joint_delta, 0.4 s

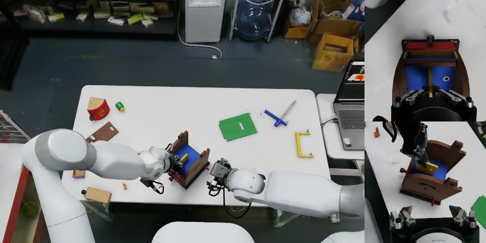R joints 51 39 -102 126 84 -38 17, 422 -95 196, 40 29 -87, 87 -41 27, 77. L joints 128 71 -60 -106 52 -2 16, 491 27 124, 37 -33 -87, 66 76 -1, 6. Camera 48 -13 1338, 46 3 -89, 3 -100 -2

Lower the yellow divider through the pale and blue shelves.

R500500500500500500500501 L521494491508514498510494
